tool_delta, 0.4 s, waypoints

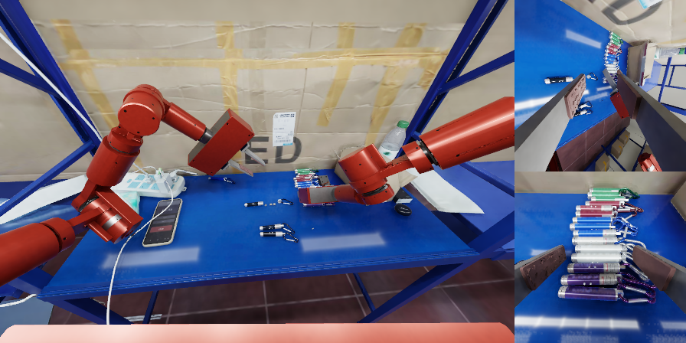R 199 444 441, -8 71 70, 99 0 11, 90. L -5 310 416, 66 71 26, 71 -70 11, 42. Base. Head 0 38. Camera 462, 0 62 79, 100 0 0

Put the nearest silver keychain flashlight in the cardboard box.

R500500500500500500444 L500501500500499500500 B500500501
